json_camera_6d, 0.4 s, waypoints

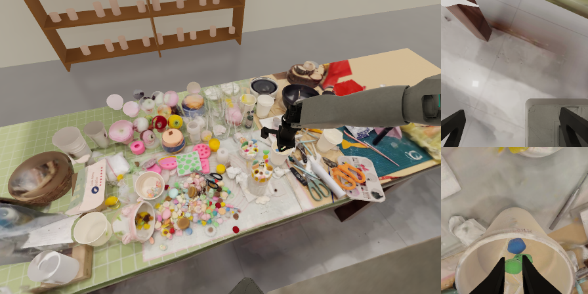R 266 6 958, -4 59 81, 17 -79 59, 16. L -359 579 607, -30 28 91, 76 -51 40, 89. Base. Head -40 54. Camera 861, 2 -60 -80
{"right": {"position": [0.266, 0.006, 0.958], "rotation": [-0.985, -0.160, 0.063, 0.166, -0.793, 0.586], "gripper": 0.016}, "left": {"position": [-0.359, 0.579, 0.607], "rotation": [-0.579, -0.813, 0.060, 0.759, -0.511, 0.402], "gripper": 0.089}, "base": [0.000, 0.000, 0.000], "head": [-0.696, 0.935]}

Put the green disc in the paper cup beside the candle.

{"right": {"position": [0.264, 0.008, 0.959], "rotation": [-0.985, -0.158, 0.066, 0.166, -0.792, 0.588], "gripper": 0.002}, "left": {"position": [-0.358, 0.579, 0.607], "rotation": [-0.579, -0.814, 0.056, 0.759, -0.512, 0.403], "gripper": 0.089}, "base": [-0.001, 0.000, 0.000], "head": [-0.696, 0.935]}
